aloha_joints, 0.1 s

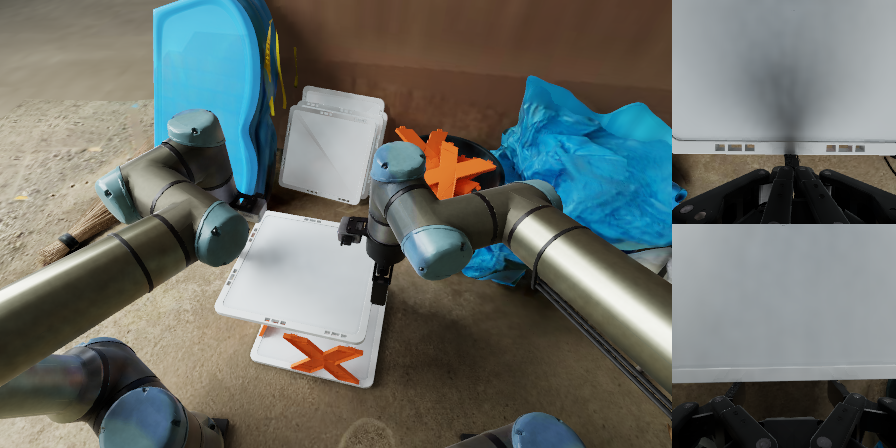R joints 110 -108 121 -103 -90 121, 284 -65 223, 0 -1 -100, 99 -17 0, 88. L joints 55 -114 123 -99 -89 -114, 337 246 237, 0 1 -100, -99 17 0, 0. Camera -126 4 853, 67 4 -74, 6 -100 0
[0.968, -1.991, 2.142, -1.733, -1.556, -1.988, 0.00, 1.918, -1.876, 2.104, -1.797, -1.576, 2.106, 1.00]

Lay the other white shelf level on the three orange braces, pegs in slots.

[0.943, -1.984, 2.159, -1.759, -1.561, -2.011, 0.00, 1.901, -1.886, 2.131, -1.817, -1.571, 2.087, 1.00]
